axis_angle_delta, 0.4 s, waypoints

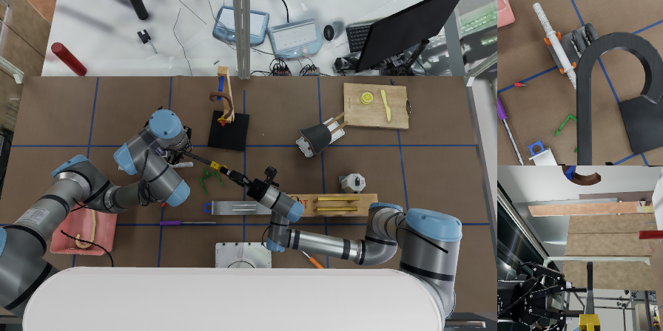R 383 62 403, 50 86 14, 7 12 -99, 7. L 447 207 435, 5 7 -100, 92 -40 2, 40. Camera 146 -32 1460, 23 0 -97, -1 -100 0

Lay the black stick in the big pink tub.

right position: 0.0 0.0 0.0; gripper: 0.0
left position: 0.0 0.2 -1.0; rotation: 0.67 0.27 0.69 0.1; gripper: 0.0
